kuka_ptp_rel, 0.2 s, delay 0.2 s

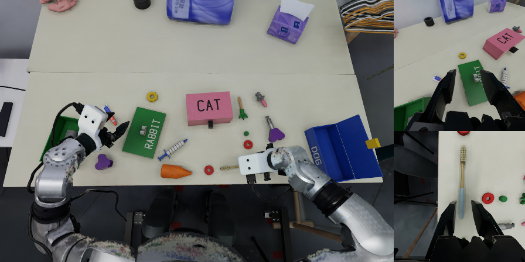R joints -78 -71 89 -13 19 20 58, 264 -145 47, 1 18 -98, 95 32 7, 27. L joints -4 55 30 -29 -38 68 -34, 293 259 139, 78 -29 -55, -35 -94 0, 45. Camera 146 34 691, 27 2 -96, 19 -98 3

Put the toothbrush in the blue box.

R: PTP_REL {A1 0.33, A2 -0.89, A3 0.07, A4 0.64, A5 -0.09, A6 -1.10, A7 0.34}
R: GRIP(26.8)
L: GRIP(44.9)
